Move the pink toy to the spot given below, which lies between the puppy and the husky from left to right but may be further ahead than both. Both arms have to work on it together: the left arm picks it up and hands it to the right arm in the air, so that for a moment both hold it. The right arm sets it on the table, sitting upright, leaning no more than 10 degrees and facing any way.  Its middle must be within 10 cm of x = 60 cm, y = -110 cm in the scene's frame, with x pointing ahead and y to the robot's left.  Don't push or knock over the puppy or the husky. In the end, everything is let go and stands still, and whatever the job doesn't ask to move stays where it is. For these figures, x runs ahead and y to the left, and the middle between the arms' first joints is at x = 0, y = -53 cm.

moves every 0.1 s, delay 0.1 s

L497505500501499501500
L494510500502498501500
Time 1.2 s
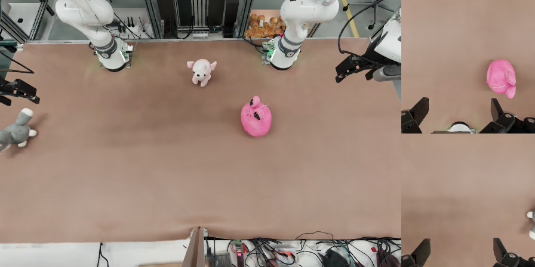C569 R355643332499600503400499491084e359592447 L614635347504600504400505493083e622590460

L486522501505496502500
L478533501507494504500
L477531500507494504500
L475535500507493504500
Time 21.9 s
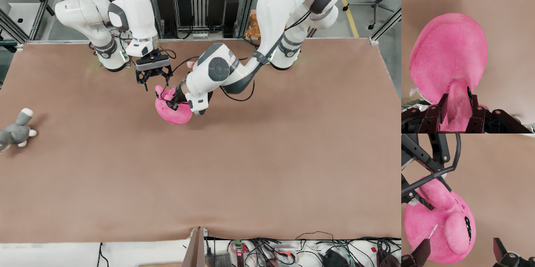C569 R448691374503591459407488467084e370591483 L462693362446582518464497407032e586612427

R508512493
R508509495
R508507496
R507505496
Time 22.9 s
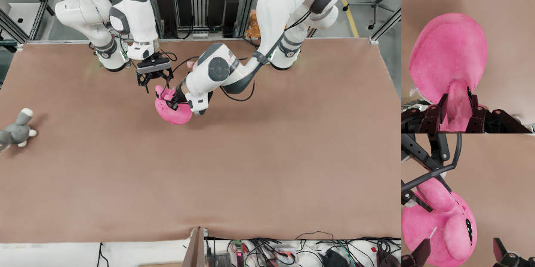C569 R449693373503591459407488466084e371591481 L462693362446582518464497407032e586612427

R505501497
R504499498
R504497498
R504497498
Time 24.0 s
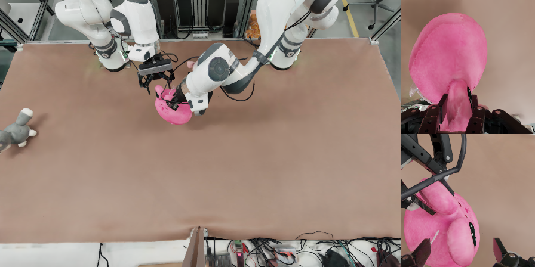C569 R450694372504591459407489466084e371591479 L462693362446582518464497407032e586612427

hold
hold
hold
R499500500500501501460
R499500500500501501460
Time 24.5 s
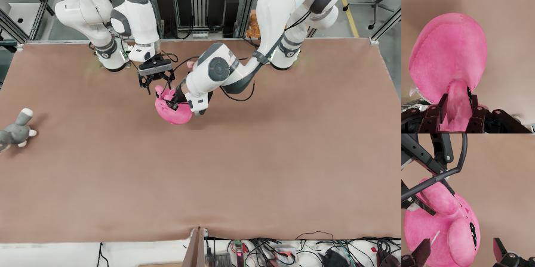C569 R450694372504591459407489466083e372591479 L462693362446582518464497407032e586612427

R499500500500500501460
R499500501501500500460
R499500500501500500460
R499500500501500500460
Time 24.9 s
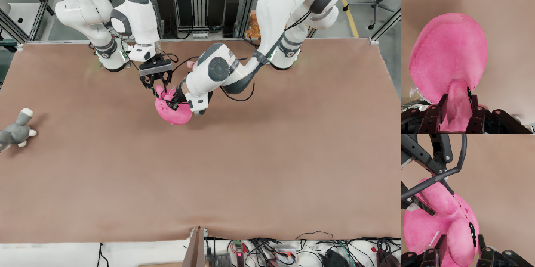C569 R450694372504591459406489467040e372591479 L462693362446582518464497407032e586612427

R499500500501500500464
R499500500501500500465
R498500500500500500466
R498500500500500500466
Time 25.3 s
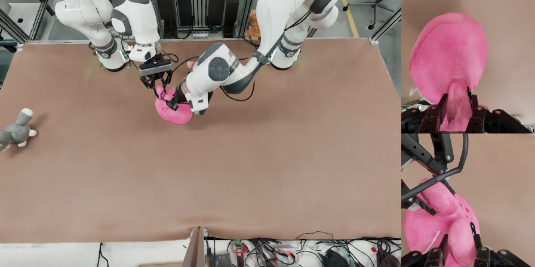C569 R450694372504591459406489467034e372591479 L462693361446582518464496407032e586612427

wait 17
L500500501500500500535
L500500501500500500535
L500500501500500500535
L500500501500500500527
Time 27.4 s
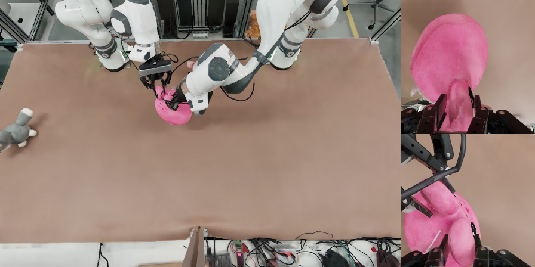C569 R449694372503591460406489467033e372591479 L462693362446582518464497407044e586612427

R505497503 L500500500500500500516
R508496504
R508496504
R508496504
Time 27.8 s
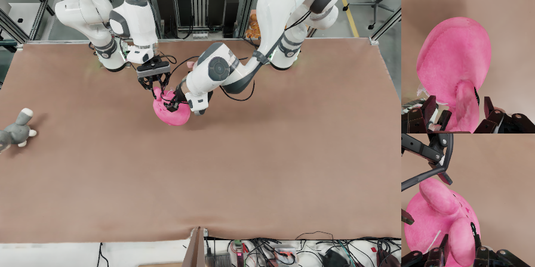C569 R448695371503592460406488467033e371591478 L462692362446582518464497407066e587612427

R508496504
R508496503
R506497502
R504497501
R503498500
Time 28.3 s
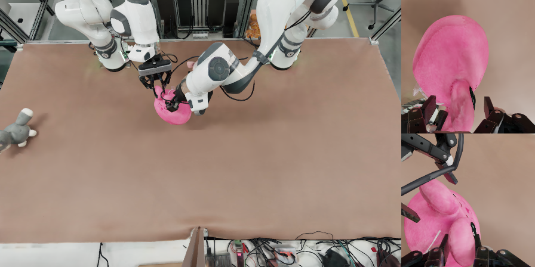C569 R449694372503591459407488466033e371591479 L462692362446582518464497407066e587612427

R502499500 L503496498500500500517
R502499500 L506491497500500500517
R501499499 L514479494500500500516
L522468492500500500505
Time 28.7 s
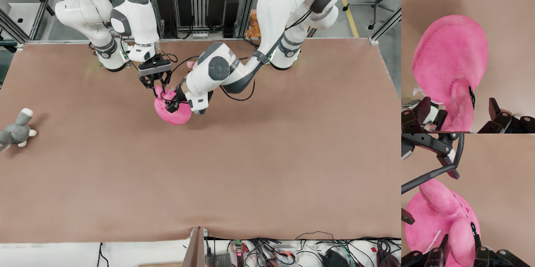C569 R449694372503591459407488466033e371591479 L462691362446582518464497407080e587612427

R500499499 L523468492
R492500495 L525465492
R484501491 L526465492
R480502490 L523469494
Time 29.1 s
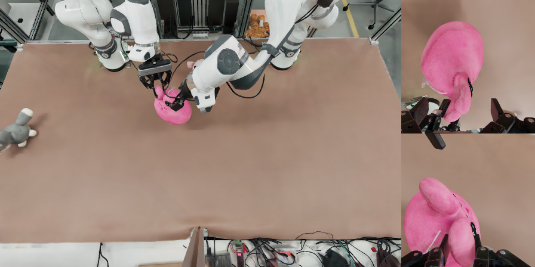C569 R449694372503591459407488466033e371591479 L469682359446582517464496407083e591608429

R470504485 L519475495
R462506483 L514481497
R457507482 L510486498
R453507481 L506492499
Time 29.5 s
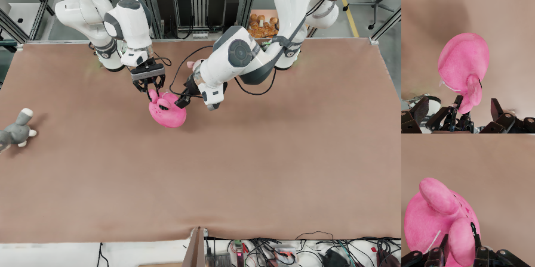C569 R441695367503591460407488466033e370591479 L474674358447583517464496407083e594605431

R452507481 L503496499
R452507481 L501498499
R464506487
R464506487
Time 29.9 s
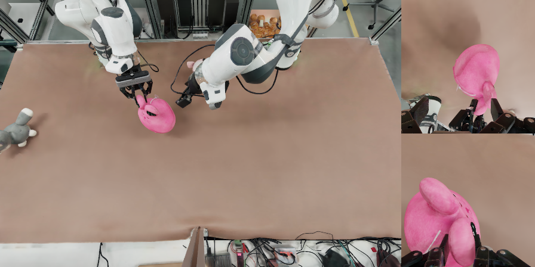C569 R428697361504591460407489466033e368590479 L475672357447583517464496407083e595605432

R463507486
R457507483
R464507487
R463507486
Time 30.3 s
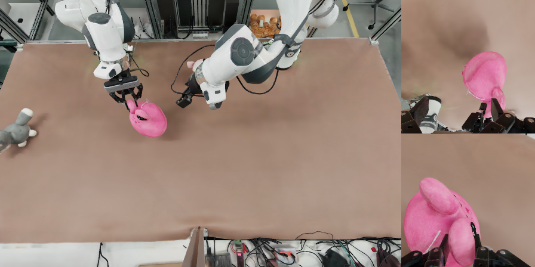C569 R418698356504591459407489466033e367590478 L476672357447583517464496407083e595605432

R463508486 L498498500
R458509483 L498498500
R466509486 L499499500
R465510485501500500490
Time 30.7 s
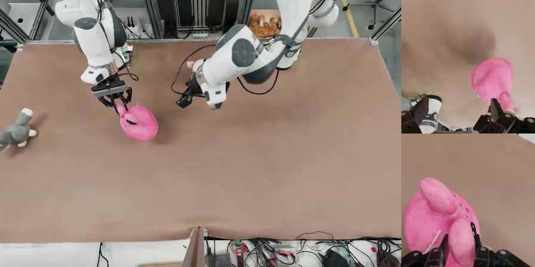C569 R407699352503591459407488466033e365590477 L476672357446582518464497407083e595605432

R465512484
R460514481
R468514483
R467516482
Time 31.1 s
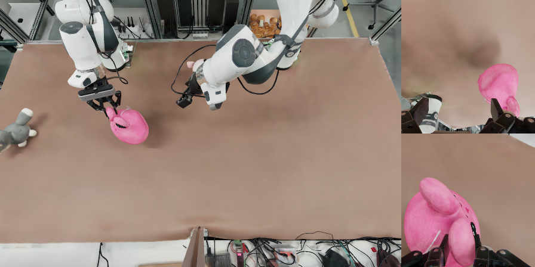C569 R396699348503591459407488466033e364590476 L476672357446582518464497407083e595605432

R466516481
R461516478
R469514481
R467514479
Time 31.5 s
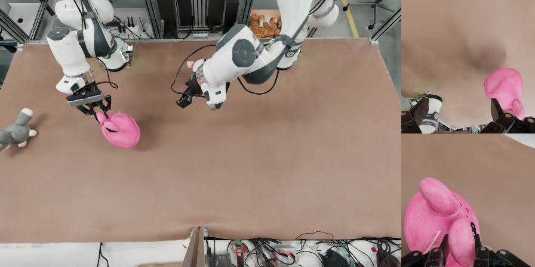C569 R385701344503591459407488466033e362590472 L476672357446582518464497407083e595605432

R466514477
R461514474
R468513477
R467514476502500500490
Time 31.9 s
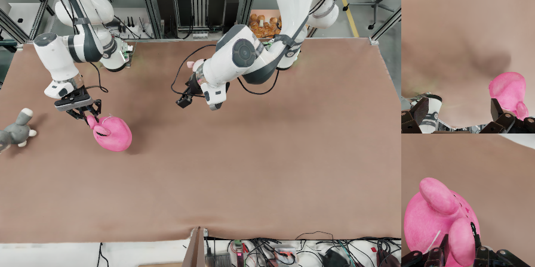C569 R375703340504591459407488466033e361589468 L476672357446582518464497407083e595605432

R465515475
R460515473
R468514476
R467515476
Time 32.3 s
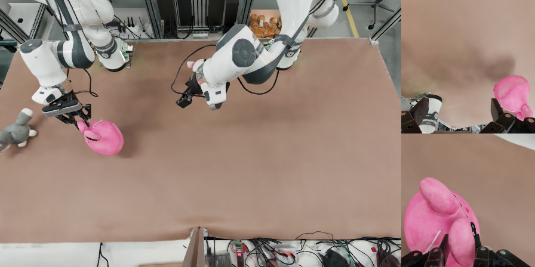C569 R364704335504591459407489465033e359590463 L476672357446582518464497407083e595605432

R465516475
R460516473
R467515476
R465517476
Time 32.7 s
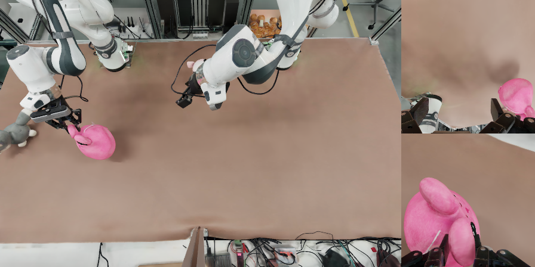C569 R354706330504591459407489465033e358590458 L476672357446582518464497407083e595605432

R464519475
R464519476
R465523478
R470527481503501501490
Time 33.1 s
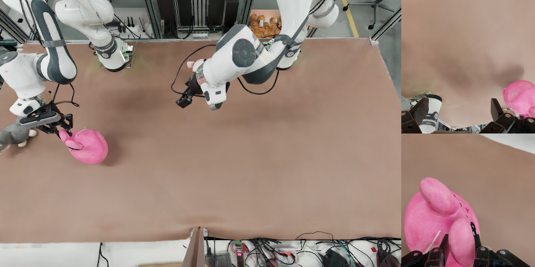C569 R345708325504591459407489465033e358591451 L476672357446582518464497407083e595605432

R479525485503501501490
R487527488
R492528491
R494527493
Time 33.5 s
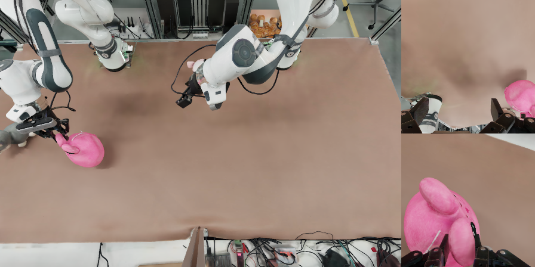C569 R340713322504592460407489466033e358593445 L476672357446582518464497407083e595605432

R496523493
R497521493
R498519493
R498519493
